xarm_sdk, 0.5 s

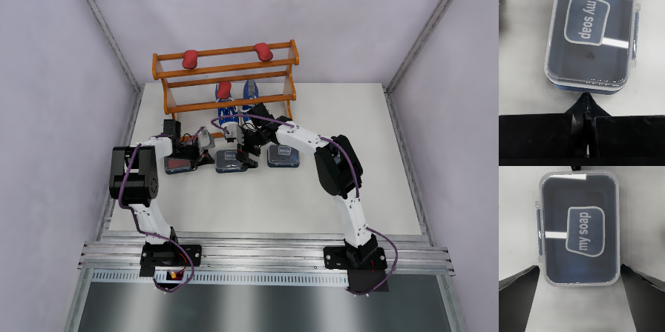R 361 77 48, -5 71 -70, 100 5 -1, 93. L 350 192 30, 19 -82 -54, -97 -24 2, 0. Camera -163 29 960, 47 2 -88, 2 -100 -1
right.set_servo_cartesian([361.0, 77.3, 48.4, -179.2, -45.2, 92.6])
right.set_gripper_position(841)
left.set_servo_cartesian([350.1, 192.4, 29.9, 177.7, -57.4, -74.4])
left.set_gripper_position(0)

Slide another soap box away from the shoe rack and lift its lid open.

right.set_servo_cartesian([360.9, 77.2, 48.4, -179.2, -45.2, 92.5])
right.set_gripper_position(631)
left.set_servo_cartesian([353.0, 190.7, 27.7, 178.2, -57.1, -74.6])
